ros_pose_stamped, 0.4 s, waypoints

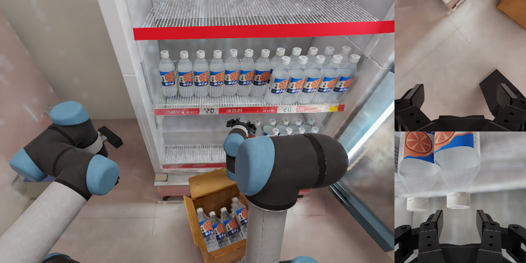R 634 -255 496, 83 -36 -43, 41 91 1, 40. L 330 298 590, -2 0 -100, -69 -73 1, 85. Camera -59 0 1216, 67 -3 -74, -7 -100 -2
right_pose: {position: {x: 0.6339, y: -0.2552, z: 0.4963}, orientation: {x: 0.178, y: 0.826, z: -0.106, w: 0.524}}
right_gripper: {position: 0.0401}
left_pose: {position: {x: 0.3304, y: 0.2985, z: 0.5900}, orientation: {x: 0.929, y: -0.370, z: -0.009, w: 0.001}}
left_gripper: {position: 0.0849}

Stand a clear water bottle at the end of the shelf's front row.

right_pose: {position: {x: 0.4912, y: -0.2016, z: 0.4673}, orientation: {x: 0.138, y: 0.874, z: -0.166, w: 0.435}}
right_gripper: {position: 0.0402}
